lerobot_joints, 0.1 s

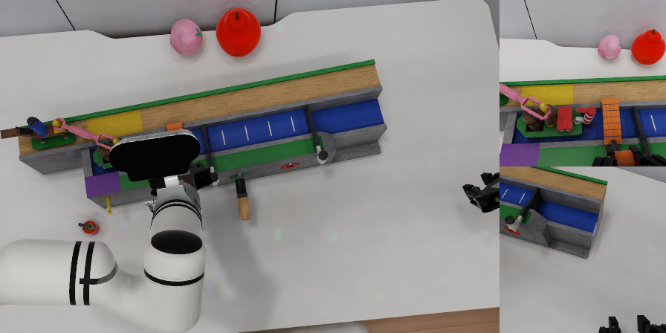R joints 6 53 -108 -120 70 61 14, 291 -315 171, 32 14 -94, 41 -91 0, 28. L joints -62 -88 152 113 149 87 75, 372 129 159, 53 4 -85, 8 -100 0, 22. Camera 165 48 932, 25 -3 -97, -12 -99 0
{"right_j1.pos": 6.4, "right_j2.pos": 53.3, "right_j3.pos": -108.0, "right_j4.pos": -119.5, "right_j5.pos": 69.5, "right_j6.pos": 61.3, "right_j7.pos": 14.4, "right_grip.pos": 45, "left_j1.pos": -61.9, "left_j2.pos": -88.3, "left_j3.pos": 151.6, "left_j4.pos": 112.8, "left_j5.pos": 148.6, "left_j6.pos": 87.5, "left_j7.pos": 74.9, "left_grip.pos": 36}

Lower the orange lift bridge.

{"right_j1.pos": 6.4, "right_j2.pos": 53.3, "right_j3.pos": -108.0, "right_j4.pos": -119.5, "right_j5.pos": 69.5, "right_j6.pos": 61.3, "right_j7.pos": 14.4, "right_grip.pos": 44, "left_j1.pos": -62.1, "left_j2.pos": -87.7, "left_j3.pos": 151.0, "left_j4.pos": 111.7, "left_j5.pos": 148.6, "left_j6.pos": 86.6, "left_j7.pos": 75.6, "left_grip.pos": 30}
